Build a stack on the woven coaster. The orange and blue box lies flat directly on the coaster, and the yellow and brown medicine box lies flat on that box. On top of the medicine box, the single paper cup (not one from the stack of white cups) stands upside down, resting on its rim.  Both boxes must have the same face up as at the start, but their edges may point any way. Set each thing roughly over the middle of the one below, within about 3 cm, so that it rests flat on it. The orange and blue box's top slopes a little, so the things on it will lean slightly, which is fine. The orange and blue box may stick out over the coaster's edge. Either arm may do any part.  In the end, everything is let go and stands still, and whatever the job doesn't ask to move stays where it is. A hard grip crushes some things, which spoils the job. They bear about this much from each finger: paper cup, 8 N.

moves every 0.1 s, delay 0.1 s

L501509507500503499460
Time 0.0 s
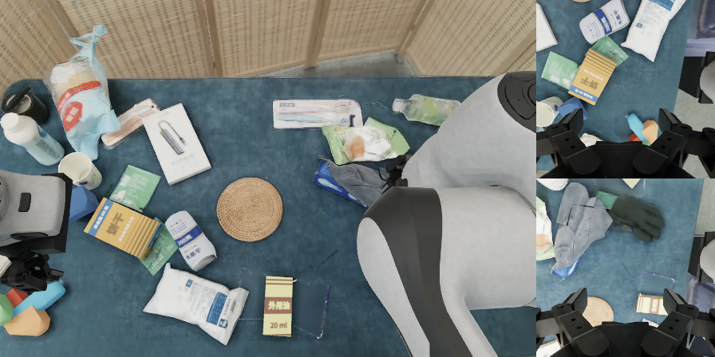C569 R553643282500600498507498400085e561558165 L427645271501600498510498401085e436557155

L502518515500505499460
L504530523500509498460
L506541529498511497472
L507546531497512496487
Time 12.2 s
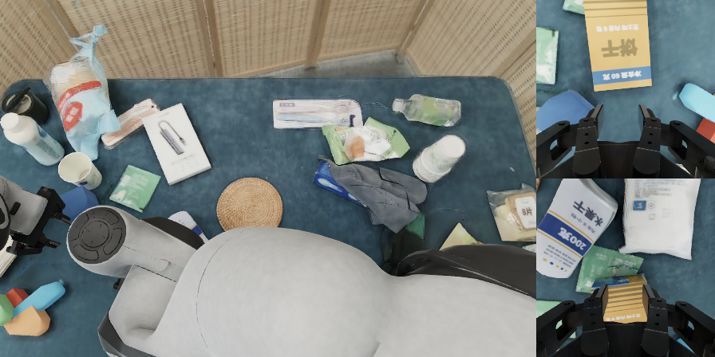C569 R443696275487599505472502404040e532561233 L398696286513599494474498403040e425553213

R504528503498491501500 L504524496502492499500
R500534498497494501500 L503528499502495499500
R498535497497495501500 L503529501502497499500
R498533497498496501500 L503527502
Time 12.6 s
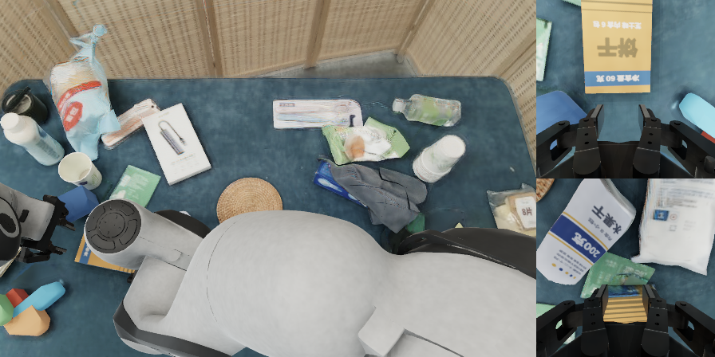C569 R446701277488599505479502402040e531563237 L398702284513599495481498402040e425555216

R496528498498497501500 L502523502
R495520499 L500515503
R493515500 L501511503503501499500
R491513502 L502508504503500499500
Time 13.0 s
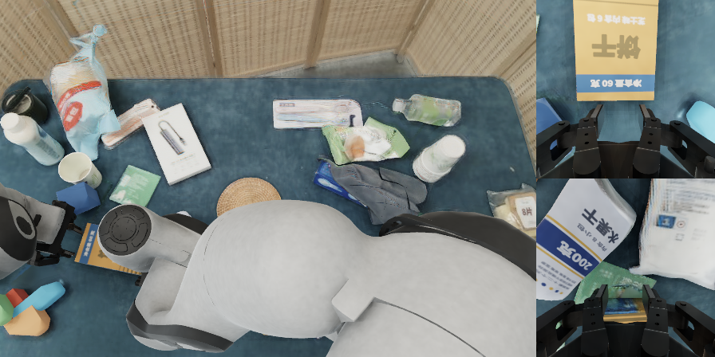C569 R447707276487599503481501402040e529566240 L399709283513599494483497402040e424557222

R490513503 L504507504503500499500
R487512503 L506506503503501499500
R486511502 L508504502503501499500
R485510502 L508503501503500499500
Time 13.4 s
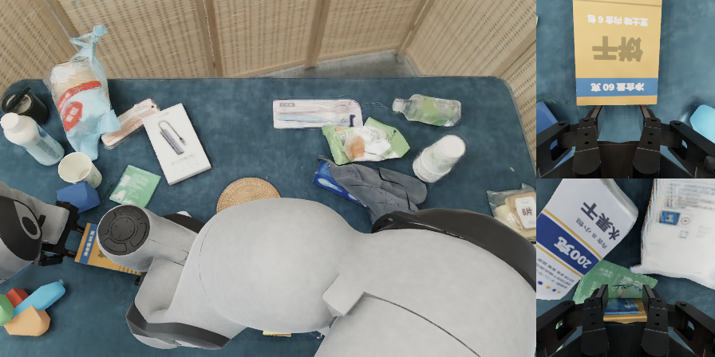C569 R445709276487599503482501402040e528567241 L400710284513599495482497402040e424557223

R488509502 L506502501503500499500
R491509502 L504502500503500499500
R494508502 L503502499
R495508502 L503502499
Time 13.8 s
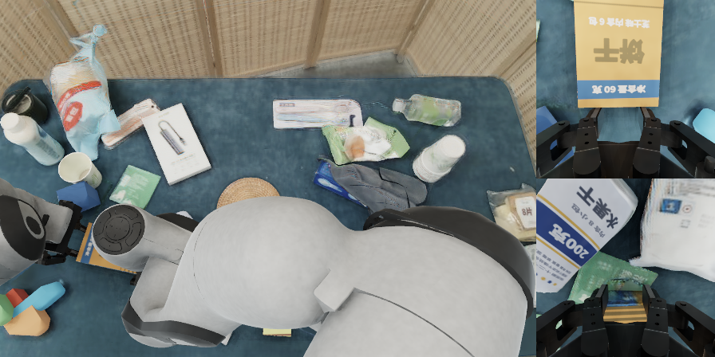C569 R443709276487599503482501402040e527568242 L401710284513599495482497402040e424557223

R495508501 L502502499
R495508501 L502502499
R495507501 L502501499
R495506501 L502501499
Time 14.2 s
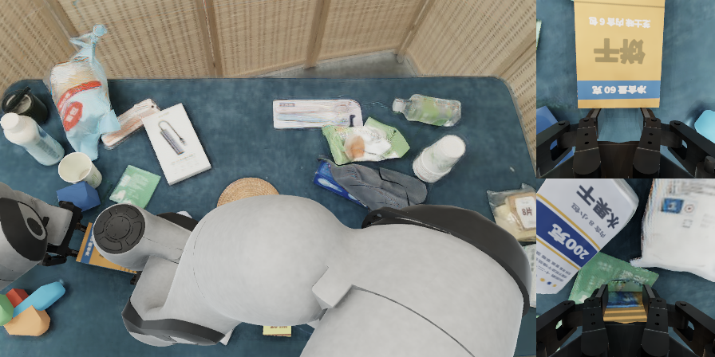C569 R443710277487599503482500402040e526569243 L402711284513599497482499402040e425557223

R496503500
R496501500
R496499500
R497498500
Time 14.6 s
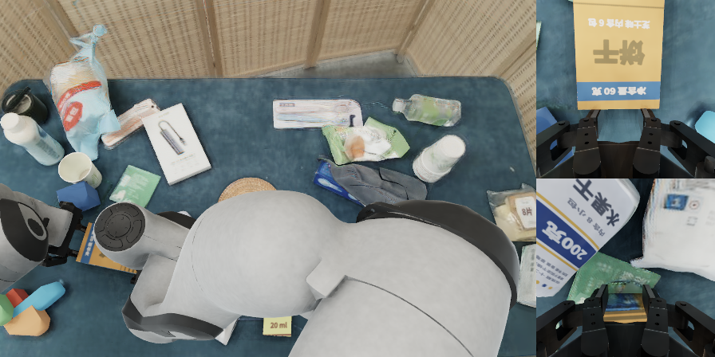C569 R443711277487599502482500402040e526570244 L402711284513599498482500402040e425557223

R498498500
R498498500
R498498500
R498498500
R498498500
R498498500
R498498500
R498498500
R499498500
R499498500
R498486500 L502488499
R498474500 L502476499
R498455500 L502456499
R499437499 L503437498
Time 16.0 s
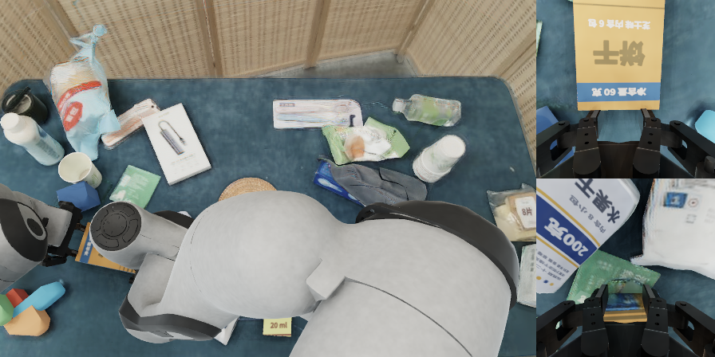C569 R442710277488599502482500402040e527569243 L402710284513599498482500402040e425557222

R513433503 L516431502
R527436508 L531433505
R541456510 L545453507
R550476510 L554473508
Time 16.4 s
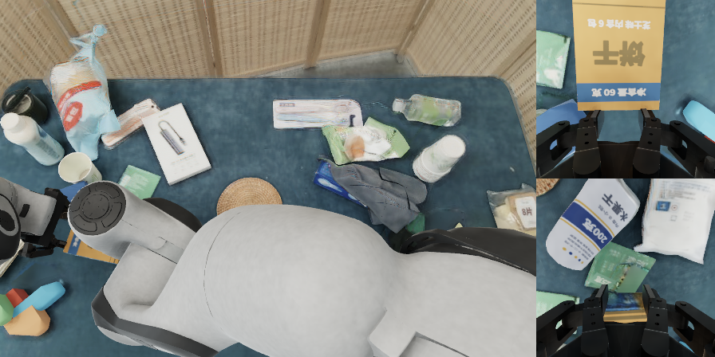C569 R444693280488599502481500402040e533562235 L404694287514599499481502402040e427552210

R550492507 L553489506497499501500
R549500506 L553497505496499501500
R547501506500500503500 L551498505497499501500
R542499507500500504500 L546498507
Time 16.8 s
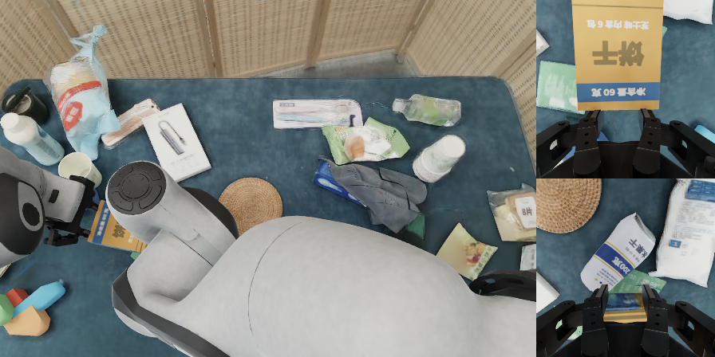C569 R458690284490599502482500402040e539557229 L418689291514599499481502402040e430551205

R543497509501500504500 L548499510
R545495511502500504500 L549499513
R543494512503500504500 L548500514
R546494513503501503500 L550500515
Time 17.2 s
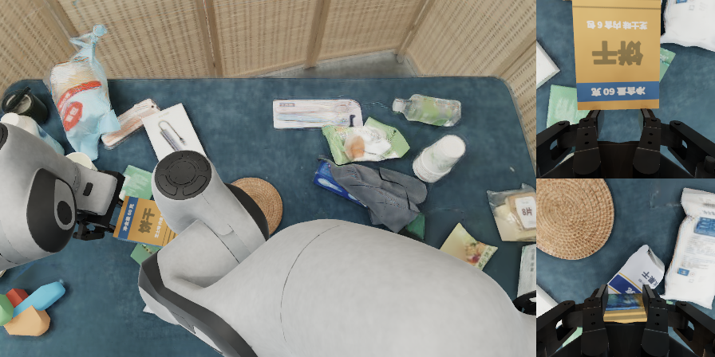C569 R471691287489599500482498402040e543555226 L430689294514599498481501402040e432551206

R547494514503501503500 L552501516
R545495513503501503500 L549501516
R546495514503501503500 L551501517
R547495514503501503500 L552502517
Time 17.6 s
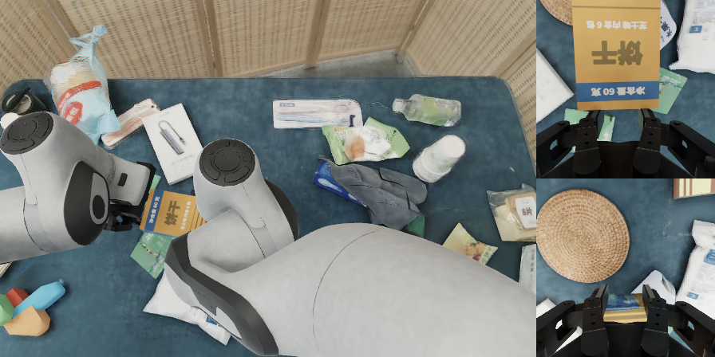C569 R483691292488599500482498402040e545554223 L443689298513599498481501402040e435552209

R545495513503501502500 L550501517
R546495513503501502500 L551501517
R547495513503501502500 L552501518
R544496511503501503500 L550501517
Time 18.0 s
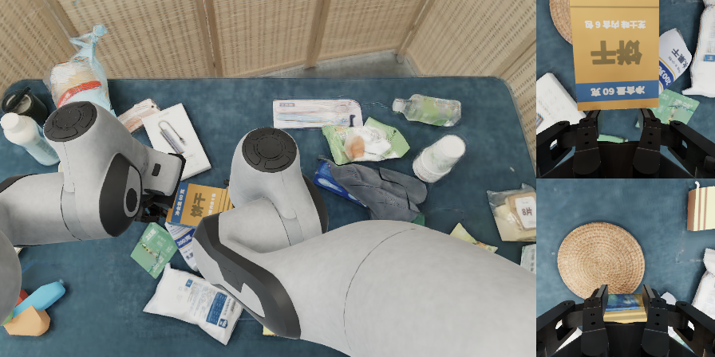C569 R496691297488599500483498402040e547553221 L455690302514599498481500402040e437553214

R545498511502501503500 L551503518
R546500510502501502500 L552505518
R538501508502501502500 L546505517
R529511504502502502500 L537514515
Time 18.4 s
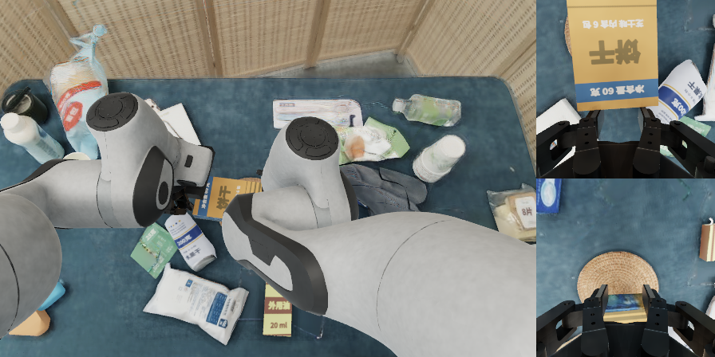C569 R509691302488599501483499401040e550552221 L468691306514599497482500402040e440555219

R520521501502501502500 L528523513
R510531498502501502500 L519530510
R504536496 L513532509
R501536496 L510527509
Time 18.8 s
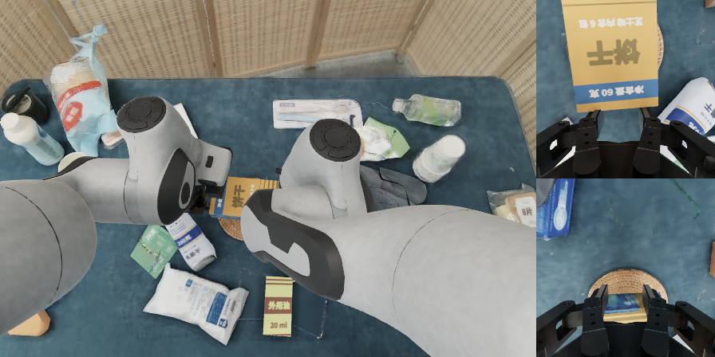C569 R516695304488599503481501402040e551553224 L474698307515599496482499402040e442558225

R501532496 L509521510
R502527497 L509514510
R502522497 L509509511
R501517497 L508504512
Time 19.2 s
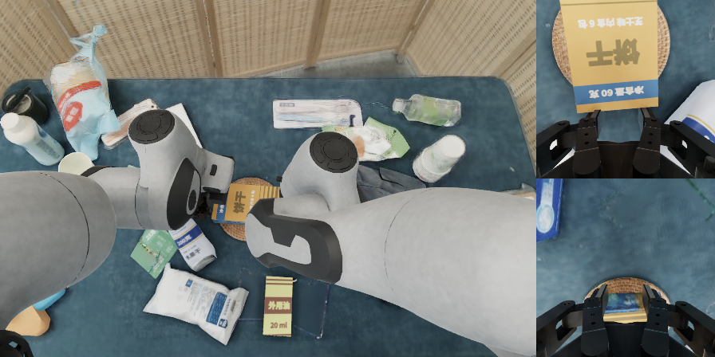C569 R516703303487599503482500402040e552556232 L474706307514599495482498402040e443562232

R501514497 L507503512
R501514497 L506503512
R501514497 L506504512
R502515497 L506505512
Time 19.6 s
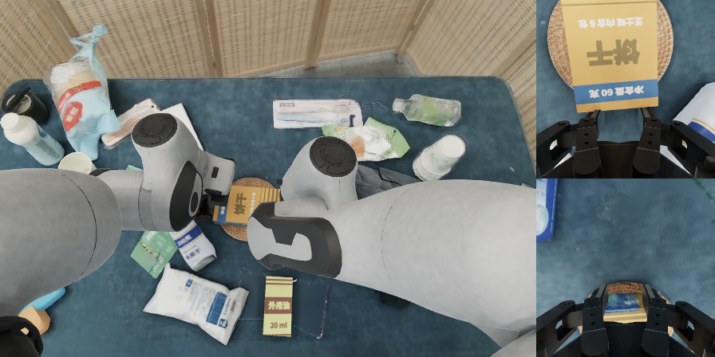C569 R516706303487599503483501402040e552557235 L475709307514599495482497402040e444563233

R502513497 L505505512
R501510497 L505504512
R501508497 L505503512
R501506497 L505502512
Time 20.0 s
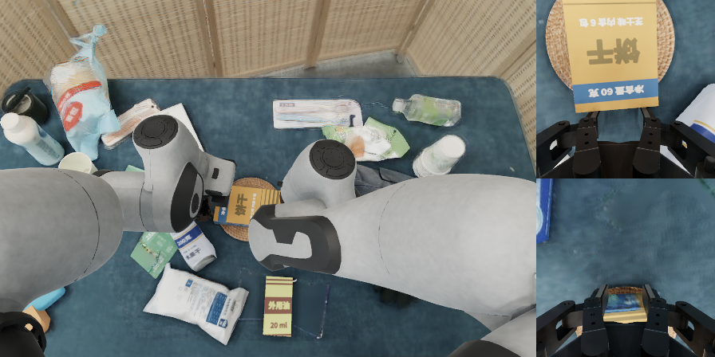C569 R516709303487599503483500402040e552558237 L475710307514599495482498402040e444564234

R501505497 L505501513
R501504497 L505501513
R501504497 L504500511
R501503496 L503500508
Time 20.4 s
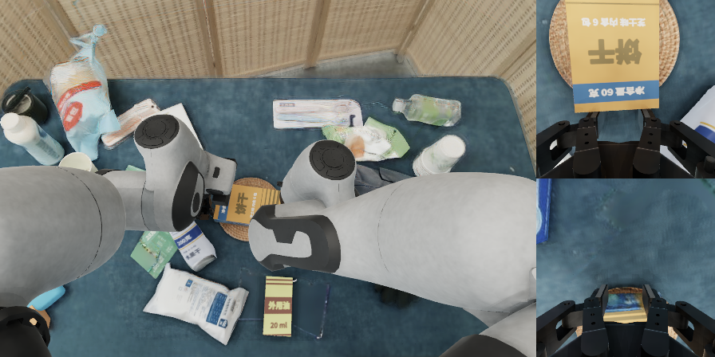C569 R516709303487599503482501402040e552559238 L475710308514599496482499402040e444564235

R501502496 L502499505
R500501496 L500498503
R500500496 L499498501
R500500496 L499498501
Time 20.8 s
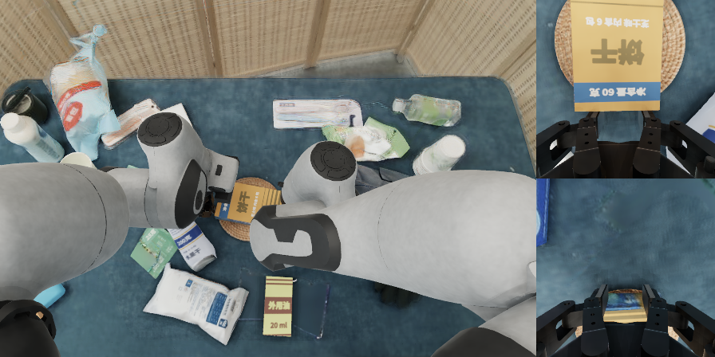C569 R517710303486599503481500402040e552559238 L476710310514599497482499402040e445565236

R500500497 L499498501
R500500497 L499498500
R500499497 L499498500
R500499497 L499498500
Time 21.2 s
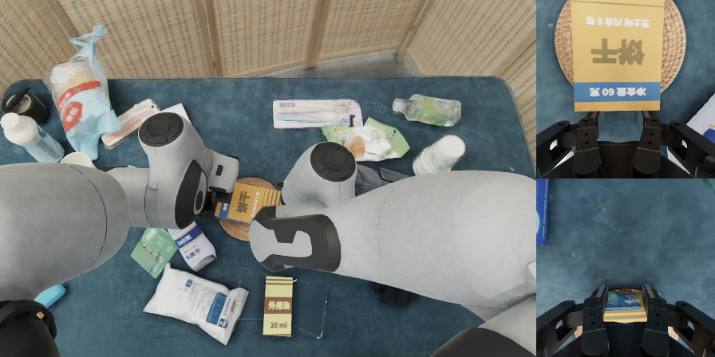C569 R517710303486599503481501402040e552559238 L476710310514599497481500402040e445565236

R500499497 L499498500
R500499497 L499498500
R500499497 L499498500
R500499497 L499498500
R500499497
R502499497 L497498500
R505499496 L495498501
R508499496 L493498501
R512499495 L491498501
R512487495 L491487501
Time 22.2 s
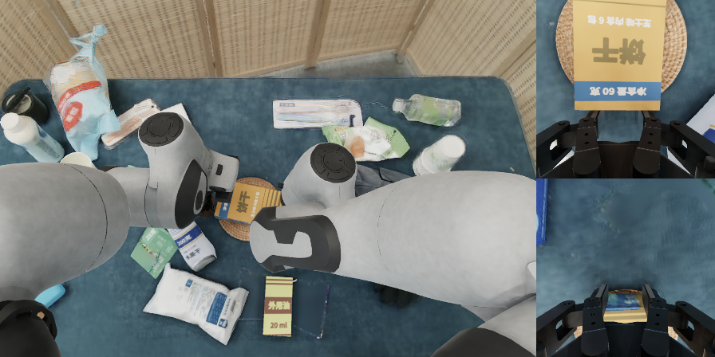C569 R517710303487599503481501402040e552559238 L476710310514599497482500402040e445565236

R513474497 L491475501
R515451497 L490454500
R516432497 L490437499
R515434489500491499500 L478438498499493501500
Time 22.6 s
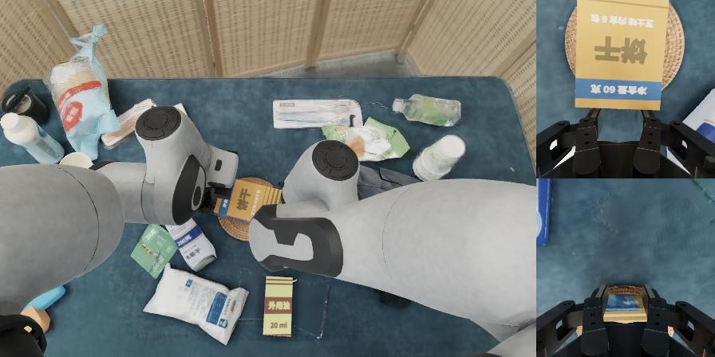C569 R517705302486599503480500402040e552557233 L476704311514599498482500402040e444562232

R513444481501483499500 L467446498499486501500
R511467472502477499500 L455468497498481502500
R509486467501475499500 L447488495497478503500
R508498466500474499500 L443501493497476503500
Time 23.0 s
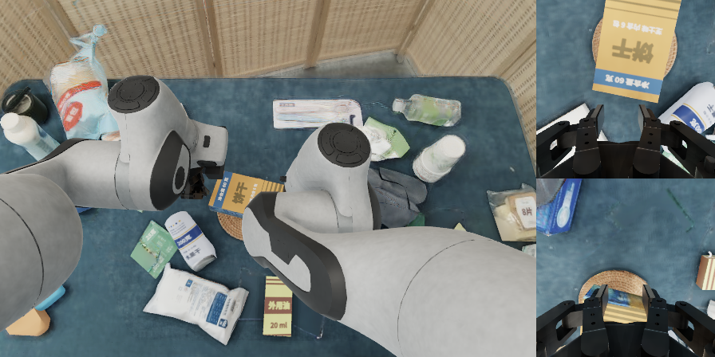C569 R517690299488599503496502400040e550551215 L472688313514599500496501400040e441557222

R506503466500474499500 L443506493496476503500
R506502469500474500500 L444506494497476503500
R505500470500474500500 L445503495498475503500
R506499472501474500500 L446501495498475502500
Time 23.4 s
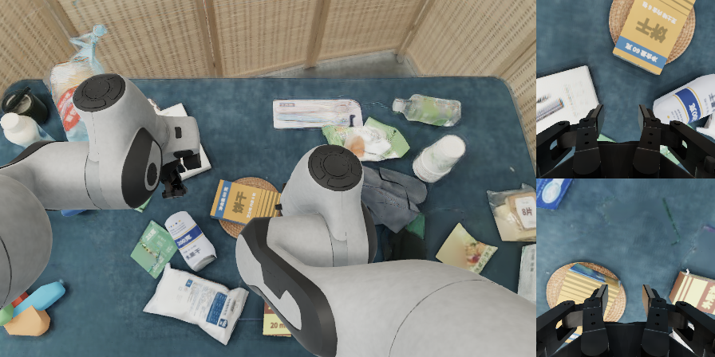C569 R516692289491600500524502403040e549550210 L459688314512599500522498402040e439556221

R506498472501474500500 L446501495498475502500
R506497471502474500500 L446500495499475502500
R506497472502474500500 L446501494498475503500
R506497472502474500500 L447501494498476503500
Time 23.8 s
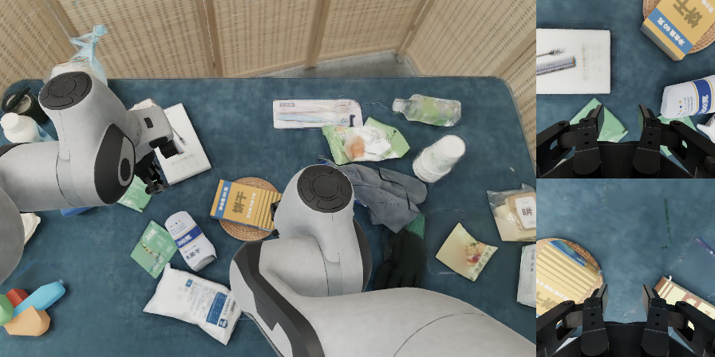C569 R515694281493600498549502413040e548550205 L446688315510600501547496412040e436556221

R506498473502474500500 L447501493498476503500
R506498473502474501500 L447501493498476502500
R506498474502474501500 L447501494498475502500
R506498474502473501500 L447501494498475502500
